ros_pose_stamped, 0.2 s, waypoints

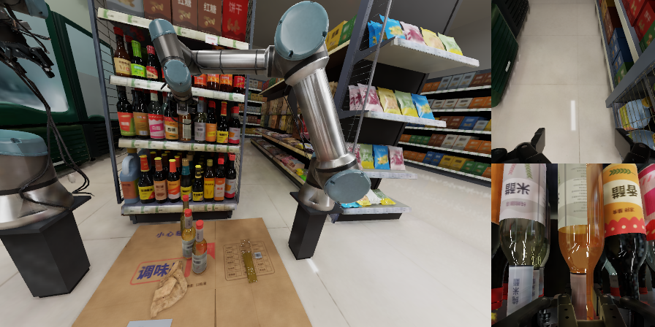R 358 125 686, 97 12 -19, -12 99 3, 28. L 379 706 721, 47 0 -88, -2 -100 -1, 88. Camera -461 -26 641, 92 -23 -31, -21 -97 10
right_pose: {position: {x: 0.3576, y: 0.1253, z: 0.6857}, orientation: {x: -0.038, y: 0.770, z: 0.050, w: 0.635}}
right_gripper: {position: 0.0285}
left_pose: {position: {x: 0.3794, y: 0.7063, z: 0.7209}, orientation: {x: -0.970, y: 0.009, z: -0.242, w: 0.002}}
left_gripper: {position: 0.0876}

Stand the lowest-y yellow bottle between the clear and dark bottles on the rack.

right_pose: {position: {x: 0.3677, y: 0.1242, z: 0.6867}, orientation: {x: -0.041, y: 0.718, z: 0.046, w: 0.693}}
right_gripper: {position: 0.0003}
